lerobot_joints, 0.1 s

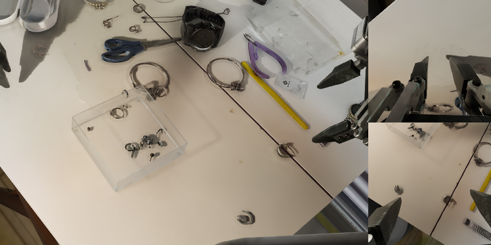R joints -89 -31 51 127 83 -33 -23, 359 -135 158, 16 44 -88, 94 -34 0, 88. L joints 124 47 -60 -82 127 -2 -51, 504 271 34, 0 -34 -94, 100 1 0, 28. Camera -2 199 699, 52 -23 -82, -12 -97 20
{"right_j1.pos": -88.8, "right_j2.pos": -30.8, "right_j3.pos": 50.8, "right_j4.pos": 126.7, "right_j5.pos": 82.9, "right_j6.pos": -32.8, "right_j7.pos": -23.4, "right_grip.pos": 100, "left_j1.pos": 124.4, "left_j2.pos": 46.6, "left_j3.pos": -60.2, "left_j4.pos": -81.9, "left_j5.pos": 126.5, "left_j6.pos": -1.9, "left_j7.pos": -51.3, "left_grip.pos": 32}

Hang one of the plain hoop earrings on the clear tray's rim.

{"right_j1.pos": -88.8, "right_j2.pos": -30.8, "right_j3.pos": 50.8, "right_j4.pos": 126.7, "right_j5.pos": 82.9, "right_j6.pos": -32.8, "right_j7.pos": -23.4, "right_grip.pos": 100, "left_j1.pos": 124.5, "left_j2.pos": 46.8, "left_j3.pos": -60.4, "left_j4.pos": -81.7, "left_j5.pos": 126.5, "left_j6.pos": -1.8, "left_j7.pos": -51.4, "left_grip.pos": 31}
